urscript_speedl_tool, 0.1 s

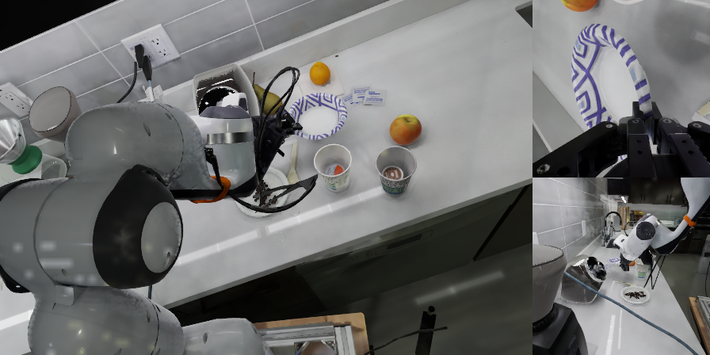R -137 814 579, 61 67 42, -58 74 -34, 10. Camera 925, -23 85 47, 97 26 0

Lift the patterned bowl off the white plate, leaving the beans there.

speedl(in_tool([0.003, 0.050, 0.058, 0.04, 0.00, -0.05]), a=5)
rq_move(229)
